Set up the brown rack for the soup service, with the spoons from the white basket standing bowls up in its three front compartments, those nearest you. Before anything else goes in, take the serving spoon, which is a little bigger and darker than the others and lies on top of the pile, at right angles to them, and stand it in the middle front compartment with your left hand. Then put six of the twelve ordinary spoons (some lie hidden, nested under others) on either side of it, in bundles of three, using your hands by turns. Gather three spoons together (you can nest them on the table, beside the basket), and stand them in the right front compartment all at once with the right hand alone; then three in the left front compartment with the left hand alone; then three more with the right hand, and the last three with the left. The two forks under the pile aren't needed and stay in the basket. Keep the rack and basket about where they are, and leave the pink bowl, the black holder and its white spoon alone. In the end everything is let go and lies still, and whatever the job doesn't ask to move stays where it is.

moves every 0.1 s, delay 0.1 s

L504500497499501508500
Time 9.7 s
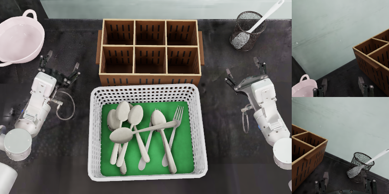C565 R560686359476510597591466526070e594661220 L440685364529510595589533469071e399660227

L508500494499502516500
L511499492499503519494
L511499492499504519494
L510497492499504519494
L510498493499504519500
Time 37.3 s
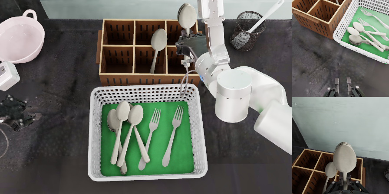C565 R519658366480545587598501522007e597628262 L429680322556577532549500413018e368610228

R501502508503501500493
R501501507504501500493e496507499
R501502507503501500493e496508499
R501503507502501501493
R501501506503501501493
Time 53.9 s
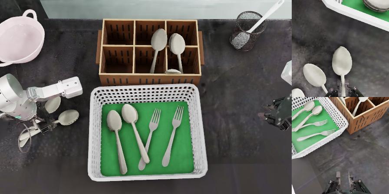C565 R566680321444577532550500587018e623608227 L428716327517598509541501409007e385607262

L493498483
L490498478
L489499476
L490500478
L492500482
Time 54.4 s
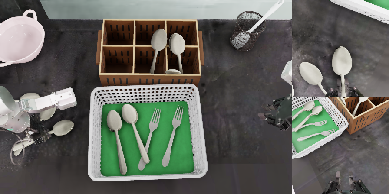C565 R566680321444577532550500587018e623608227 L424716318517598508541501409007e380606257

L493499486
L494499488
L495500490
L496500491
L496500492
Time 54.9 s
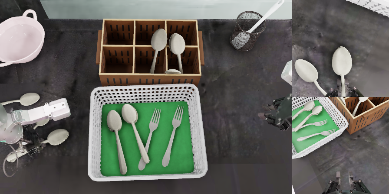C565 R566680321444577532550500587018e623608227 L422716312517598508541500409007e377605252

L496500495
L497500495
L497500494
L497501494
L498501496500500500514
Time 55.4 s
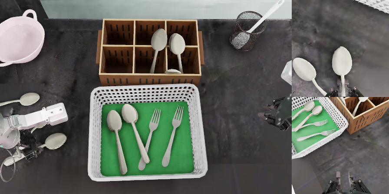C565 R566680321444577532550500587018e623608227 L420716309517598508541500409007e375605249

L499500498500500500511
L499500499500500500508
hold
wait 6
L499489501
L497478501
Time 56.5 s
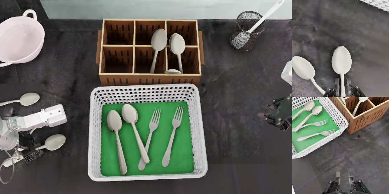C565 R566680321444577532550500587018e623608227 L420714308517598508541500409017e375604249

L496478507498493502500
L495484510496486503500
L495488515497484503500
L494491516497484504500
L494497515496484504500
